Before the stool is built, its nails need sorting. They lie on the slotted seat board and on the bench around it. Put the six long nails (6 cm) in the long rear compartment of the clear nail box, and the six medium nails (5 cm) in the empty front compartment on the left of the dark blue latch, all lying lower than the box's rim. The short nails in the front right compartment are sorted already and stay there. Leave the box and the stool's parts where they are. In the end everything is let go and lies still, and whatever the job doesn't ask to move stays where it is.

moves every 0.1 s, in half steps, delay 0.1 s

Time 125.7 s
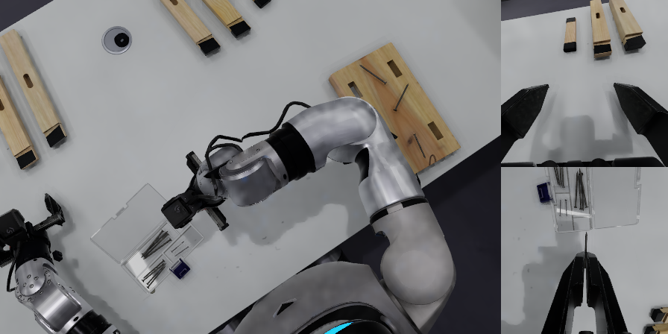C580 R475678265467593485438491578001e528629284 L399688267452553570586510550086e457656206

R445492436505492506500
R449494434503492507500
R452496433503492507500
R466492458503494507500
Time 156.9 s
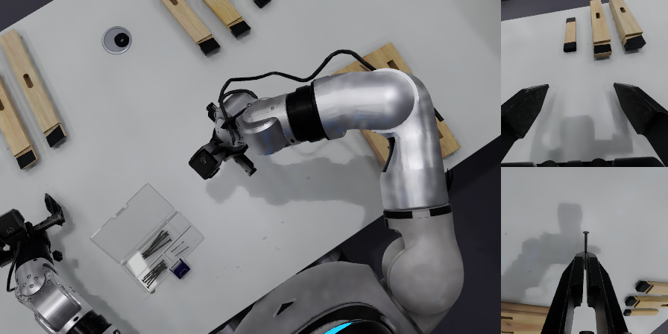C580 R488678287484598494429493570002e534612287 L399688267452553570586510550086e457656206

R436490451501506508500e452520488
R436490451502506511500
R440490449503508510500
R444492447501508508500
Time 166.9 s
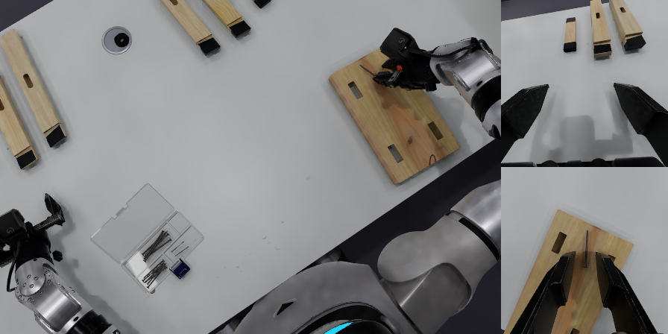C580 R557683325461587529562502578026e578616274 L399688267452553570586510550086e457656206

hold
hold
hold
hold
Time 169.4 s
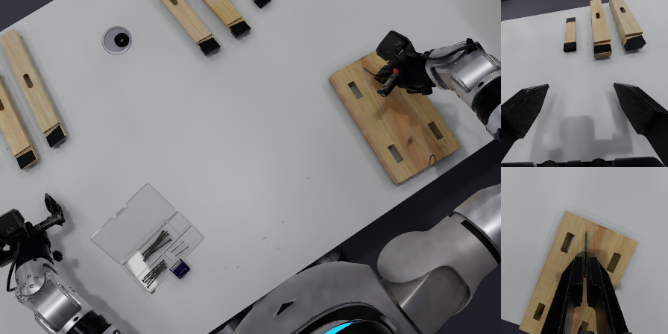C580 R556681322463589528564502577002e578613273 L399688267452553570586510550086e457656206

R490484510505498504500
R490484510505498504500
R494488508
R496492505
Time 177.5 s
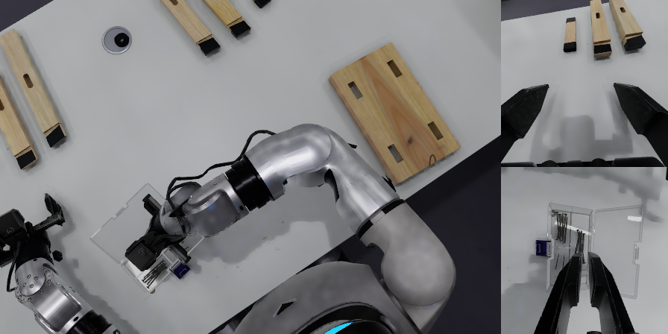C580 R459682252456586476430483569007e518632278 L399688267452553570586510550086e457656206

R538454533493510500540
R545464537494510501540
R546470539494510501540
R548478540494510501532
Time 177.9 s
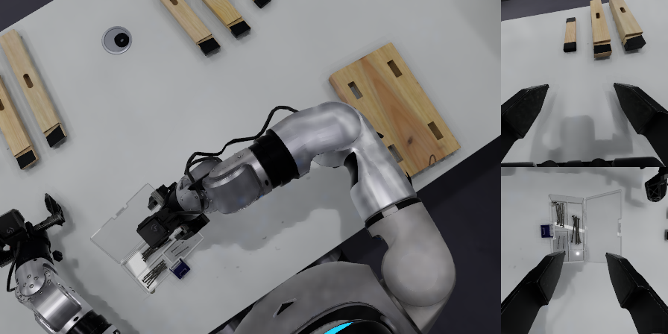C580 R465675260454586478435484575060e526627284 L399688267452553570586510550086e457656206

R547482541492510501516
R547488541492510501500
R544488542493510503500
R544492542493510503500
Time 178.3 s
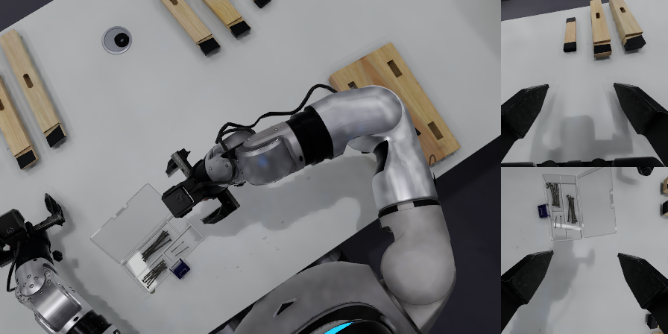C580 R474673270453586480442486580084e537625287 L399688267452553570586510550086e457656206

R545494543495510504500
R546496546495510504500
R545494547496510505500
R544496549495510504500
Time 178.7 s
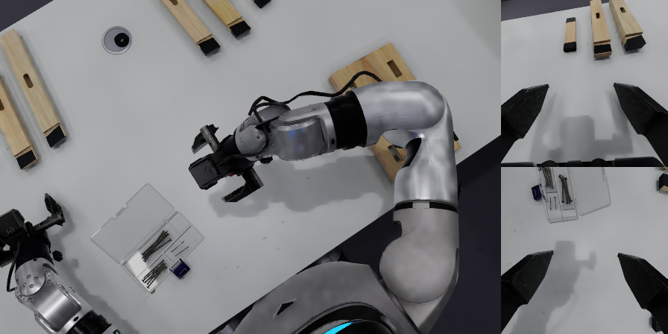C580 R484672279451585482448489585084e548623288 L399688267452553570586510550086e457656206

R544496549496510502500
R525496530498506503500
R523496529498506503500e529506491
R525498530498508503500e529506491
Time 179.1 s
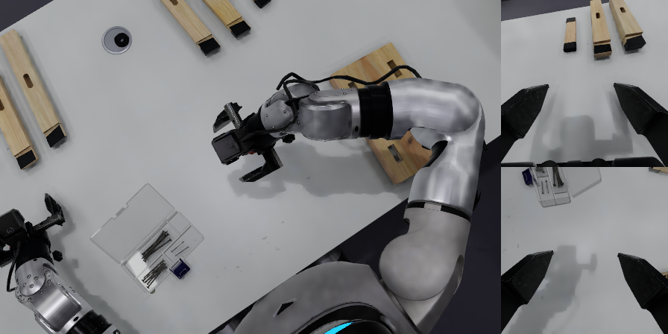C580 R491673286450585483453490588084e556622286 L399688267452553570586510550086e457656206

R529496538500510503500
R516492526500506503500
R513496519
R516498519499506502500
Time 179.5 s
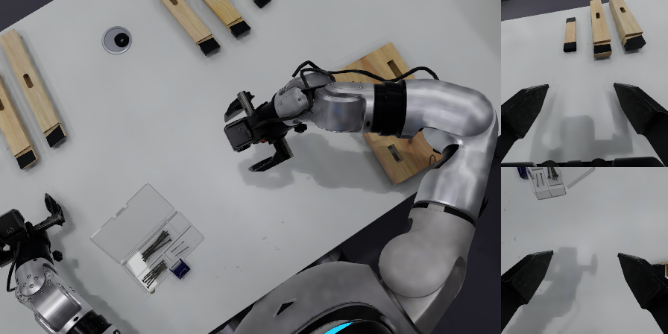C580 R495672290449584484456490589084e560622285 L399688267452553570586510550086e457656206

R519500521499506502500
R514498518499506502500
R513498517
R513498517
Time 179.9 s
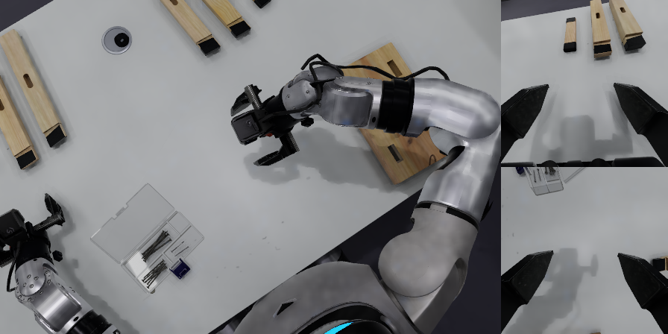C580 R497673293448584485458491590084e562622285 L399688267452553570586510550086e457656206

R514500518499506502500
R511498515
R507498510
R504496505
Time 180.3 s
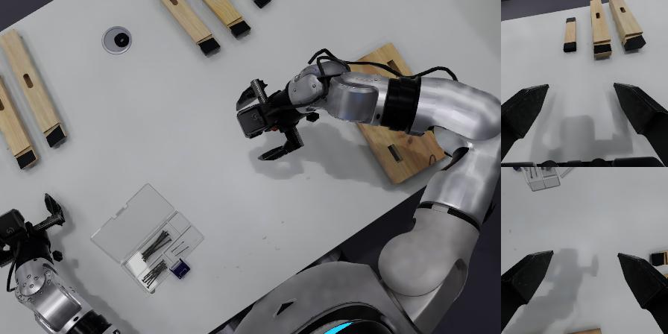C580 R499673295448584485460491591084e563621284 L399688267452553570586510550086e457656206

R503498502
R503498502
R503498502
hold
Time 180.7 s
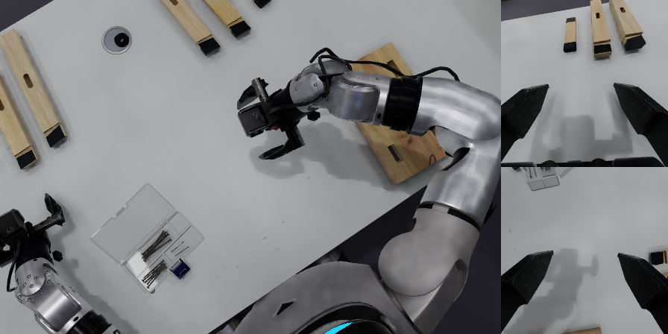C580 R499673295447584486460491591084e563621284 L399688267452553570586510550086e457656206

hold
hold
hold
hold
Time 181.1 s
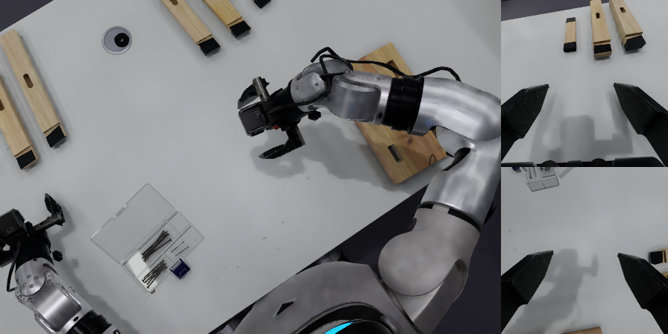C580 R499672295447584486461491591084e564621284 L399688267452553570586510550086e457656206

hold
hold
hold
hold
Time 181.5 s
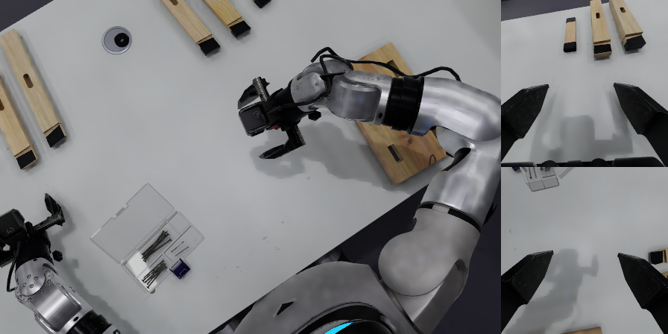C580 R499672295447584486461491592084e564621284 L399688267452553570586510550086e457656206

hold
hold
hold
hold
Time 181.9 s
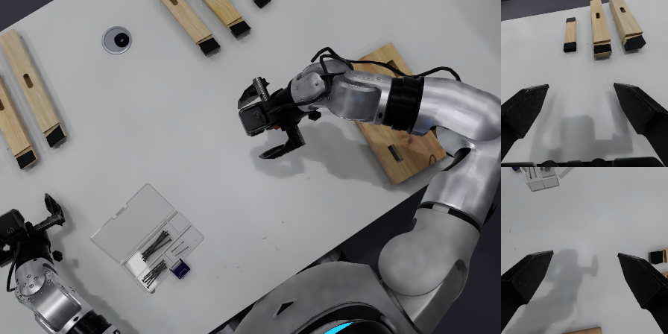C580 R499672295447584486461491592084e564621284 L399688267452553570586510550086e457656206

hold
hold
hold
hold
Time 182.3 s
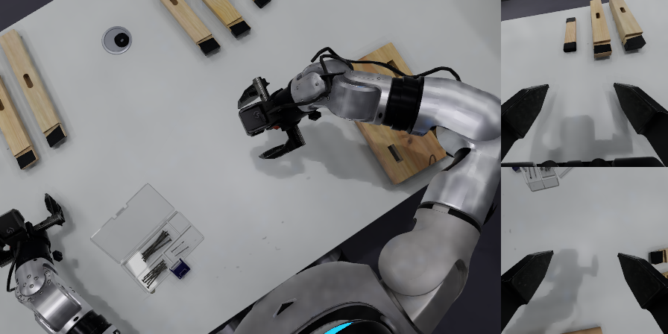C580 R499672295447584486461491592084e564621284 L399688267452553570586510550086e457656206

done
